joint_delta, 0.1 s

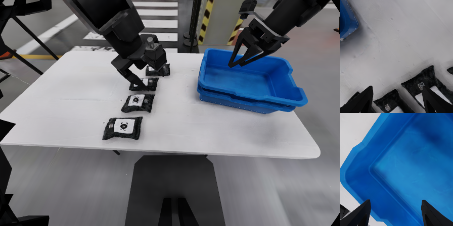R joints -109 54 100 -116 -119 -32 70, 501 -186 152, 6 29 -95, 45 -86 -24, 60. L joints 112 -38 -104 113 66 -55 -38, 435 75 141, 2 -36 -93, -68 68 -28, 59. Torso joints 171. Base. Camera 216 28 331, 50 0 -87, 0 -100 0

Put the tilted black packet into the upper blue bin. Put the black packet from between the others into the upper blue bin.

R509463493503507524490501 L520466474531542533473501 B500500500
